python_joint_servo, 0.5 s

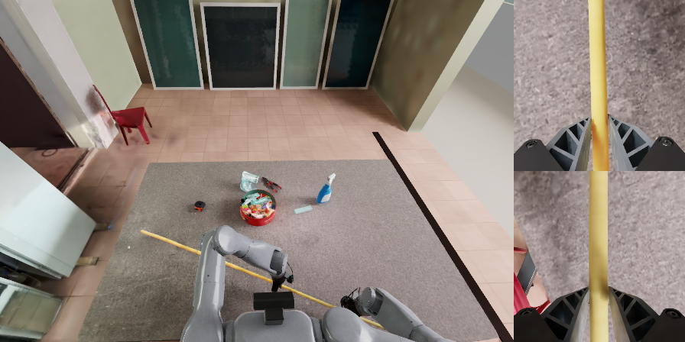R joints -18 21 -30 -118 17 14 36, 154 -377 74, 10 22 -97, 92 -40 1, 15. L joints -10 -92 45 -95 -71 28 -21, 280 -82 84, -9 -17 -98, -91 41 1, 14. Camera -112 58 1326, 69 -3 -72, -3 -100 1
right.servo_j([-0.317, 0.365, -0.528, -2.055, 0.297, 0.245, 0.630])
right.gripper.move(0.015)
left.servo_j([-0.175, -1.606, 0.789, -1.658, -1.232, 0.495, -0.359])
left.gripper.move(0.014)

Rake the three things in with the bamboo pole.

right.servo_j([-0.294, 0.353, -0.553, -2.090, 0.376, 0.337, 0.575])
right.gripper.move(0.000)
left.servo_j([-0.184, -1.649, 0.835, -1.525, -1.134, 0.386, -0.502])
left.gripper.move(0.000)
